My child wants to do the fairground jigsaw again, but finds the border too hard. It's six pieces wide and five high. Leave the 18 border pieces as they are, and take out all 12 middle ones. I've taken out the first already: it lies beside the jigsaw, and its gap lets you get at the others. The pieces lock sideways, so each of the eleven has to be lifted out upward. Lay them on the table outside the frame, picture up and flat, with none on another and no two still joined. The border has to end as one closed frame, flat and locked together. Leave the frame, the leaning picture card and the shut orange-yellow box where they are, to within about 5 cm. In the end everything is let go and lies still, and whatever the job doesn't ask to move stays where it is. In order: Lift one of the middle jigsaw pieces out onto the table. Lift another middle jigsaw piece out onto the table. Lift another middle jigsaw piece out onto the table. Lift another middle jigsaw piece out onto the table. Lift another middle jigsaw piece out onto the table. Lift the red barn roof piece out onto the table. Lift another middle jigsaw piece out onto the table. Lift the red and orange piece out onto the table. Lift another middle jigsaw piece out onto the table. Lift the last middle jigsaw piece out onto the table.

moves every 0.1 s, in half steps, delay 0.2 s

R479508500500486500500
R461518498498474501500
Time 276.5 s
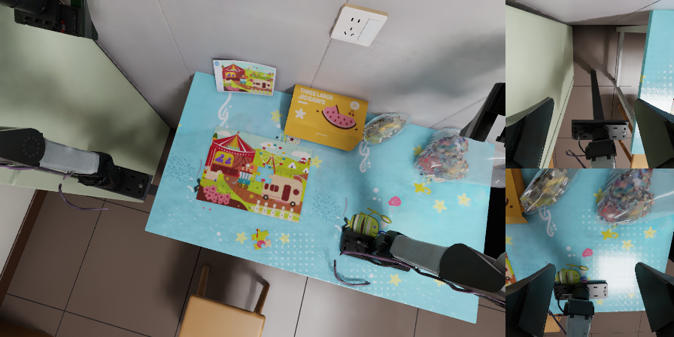C580 R619635292513590543596499473087 L404635352513588546597498475087

R435528496498466501500
R417526496502460499500
R424514497506466499500
R427514498506468499500
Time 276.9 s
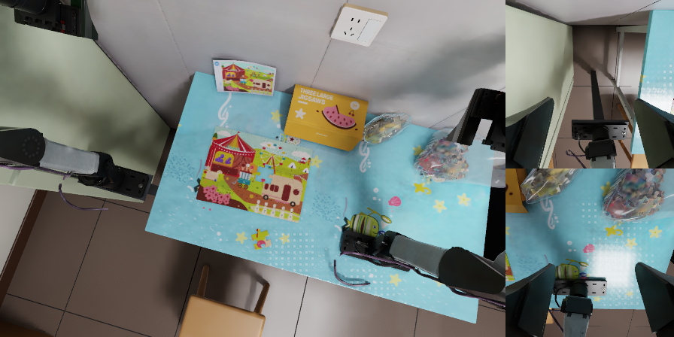C580 R609641291505592538599499488087 L404635352513588546597498475087

R425518499506468499500
R432520500504470500500
R431520498503470501500
R431520498504470500500
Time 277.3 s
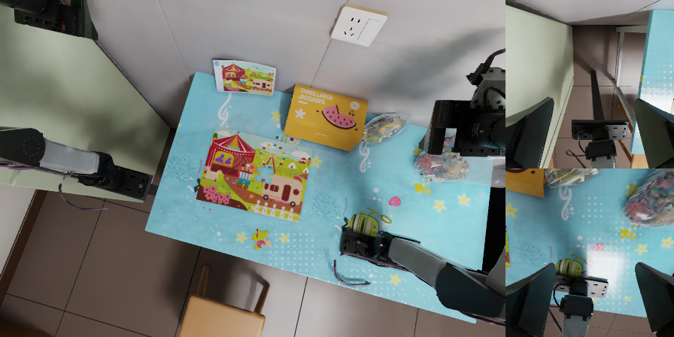C580 R599645290499593538600500504087 L404635352513588546597498475087

R440516498503474501500
R435518496502474499500
R433520497502474499500
R441518495502476499500
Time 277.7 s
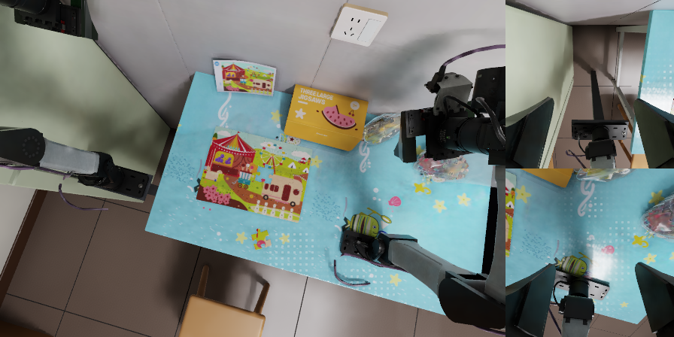C580 R589649290493593536598500519087 L404635352513588546597498475087

R441520495500478500500
R437520497501476497500
R442520497499480498500
R439524496498478496500
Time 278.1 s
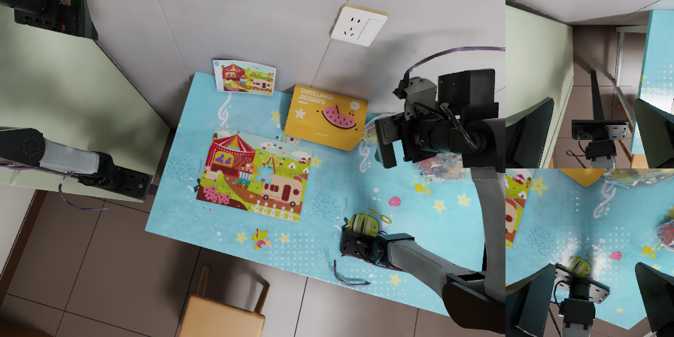C580 R576654289486594531592501538087 L404635352513588546597498475087

R438530499495480496500
R444532500495480496500
R439536500494480494500
R436536500494480494500
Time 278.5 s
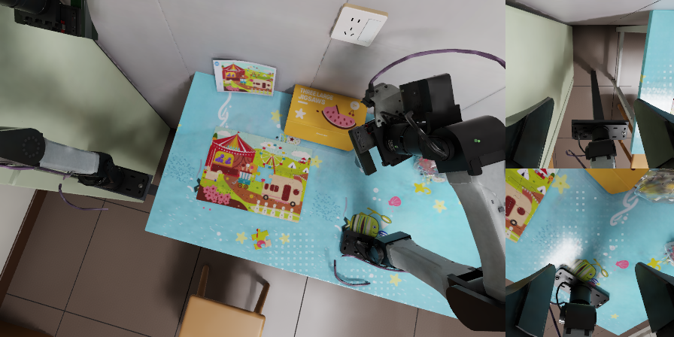C580 R567658288483595527587501550087 L404635352513588546597498475087

R436534500494480494500
R434538499494480492500
R434540499495480491500
R428540497495480491500
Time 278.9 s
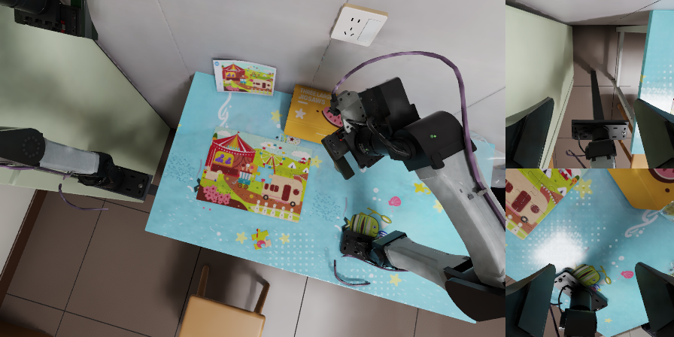C580 R555663287482596521578501563087 L404635352513588546597498475087

R425540499495480491500
R426538501495480491500
R422534503498480492500
R440516507503488496500
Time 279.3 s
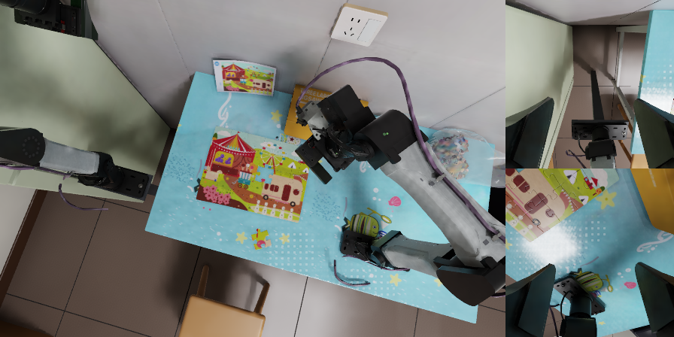C580 R543672285484598512568502573087 L404635352513588546597498475087

R439512509504486498500
R434514508503486496500
R420522506501480493500
R437518504502484495500
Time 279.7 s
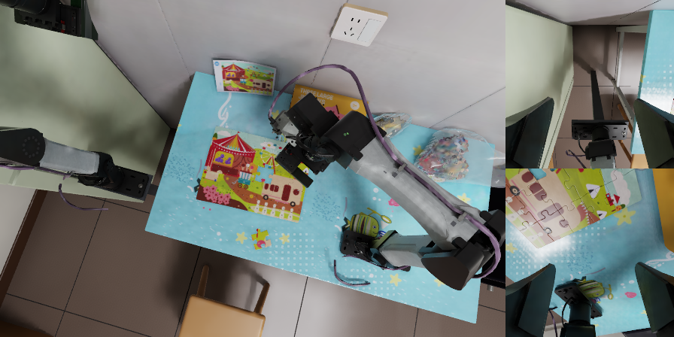C580 R535675285485598510562502579087 L404635352513588546597498475087

R441520504501484493500
R439518505501482493500
R423524504500476491500
R443522499500480491500
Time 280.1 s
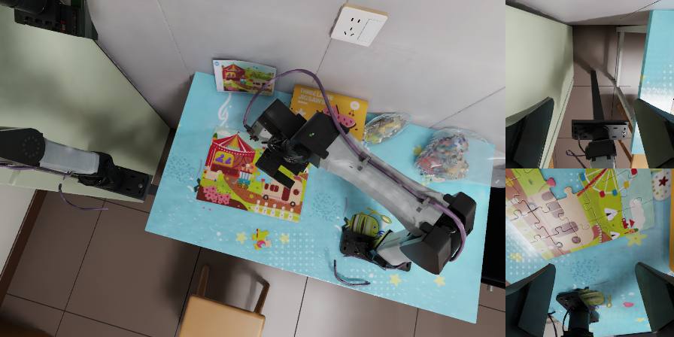C580 R523680286486599507554502584087 L404635352513588546597498475087

R451526497499478489500
R457524500499480489500
R455526501501478488500
R465528494499478485500
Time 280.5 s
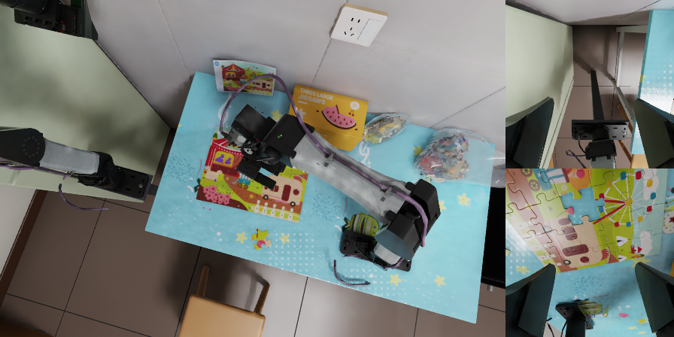C580 R511685286487599505544502590087 L404635352513588546597498475087

R482520491498482488500
R490514494498484488500
R497512495497484486500
R495514496499484485500
